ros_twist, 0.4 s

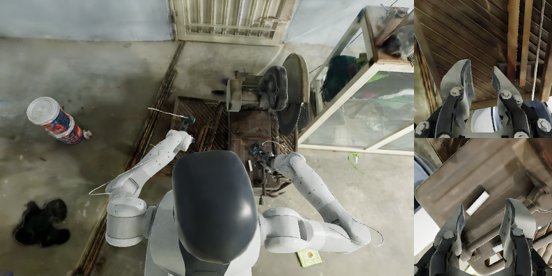R 347 -242 149, 34 48 -81, 82 -57 0, 46. L 463 115 99, 42 -11 -90, -24 -97 0, 23. Camera -25 8 1343, 37 0 -93, 6 -100 2

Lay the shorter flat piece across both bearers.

right_twist: {linear: {x: 0.000, y: 0.000, z: 0.000}, angular: {x: 0.00, y: 0.00, z: 0.00}}
right_gripper: {position: 0.047}
left_twist: {linear: {x: -0.001, y: 0.081, z: 0.047}, angular: {x: -0.04, y: -0.15, z: 0.01}}
left_gripper: {position: 0.023}
